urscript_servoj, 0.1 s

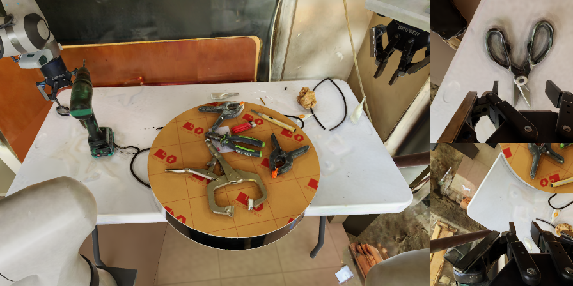R joints 14 -26 -14 -131 -7 107 50, 422 -321 343, -1 0 -100, 73 69 -1, 31. L joints 42 40 -19 -92 11 121 157, 595 588 62, -10 -9 -99, 68 -74 0, 73. Camera -116 -4 694, 66 7 -75, 10 -100 -1
servoj([0.2464, -0.4457, -0.2456, -2.2946, -0.1182, 1.8645, 0.8741]) # right
rq_move(167) # right
servoj([0.7335, 0.6932, -0.3316, -1.5985, 0.1969, 2.1161, 2.7430]) # left
rq_move(43) # left

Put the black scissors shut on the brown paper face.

servoj([0.7401, 0.7214, -0.3378, -1.5882, 0.2027, 2.1204, 2.7404]) # left
